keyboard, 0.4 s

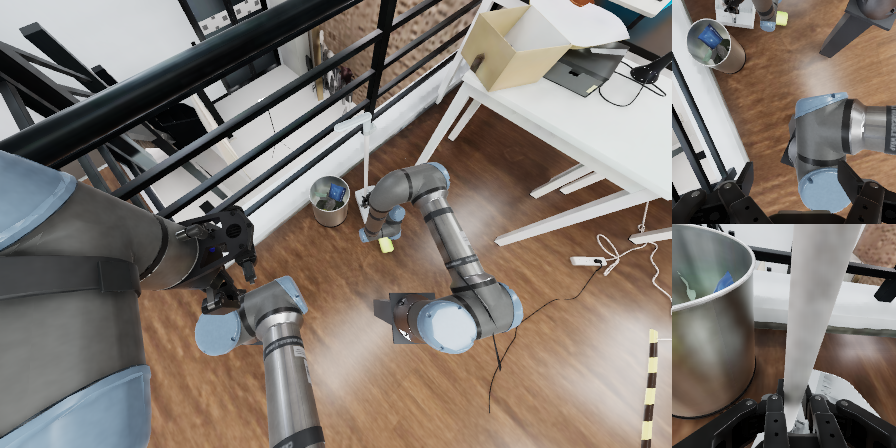R 180 1101 565, -39 66 64, 78 -13 62, 21. L -196 400 43, 0 100 0, 39 0 -92, 87. Camera 1322, 0 94 33, 100 0 0

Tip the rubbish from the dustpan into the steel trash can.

R> f22 x21
